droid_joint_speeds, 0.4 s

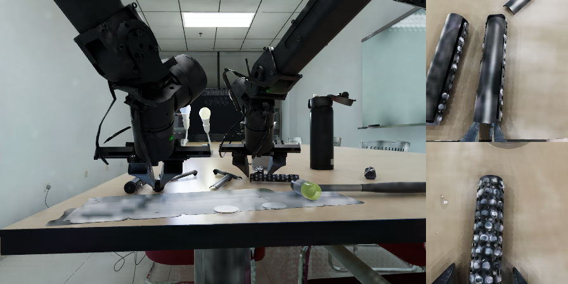R joints 24 143 119 -28 21 25, 592 -106 12, 65 -8 -76, -15 -99 -2, 40. L joints -38 115 69 -9 -32 -36, 422 94 19, 70 13 -70, 18 -98 -1, 7. Camera -46 -13 97, 100 2 -2, 2 -100 -1

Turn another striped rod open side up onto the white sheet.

[0.00, 0.00, 0.01, -0.02, -0.01, 0.00, 0.55, 0.00, 0.00, 0.00, 0.00, 0.00, 0.00, 0.93]
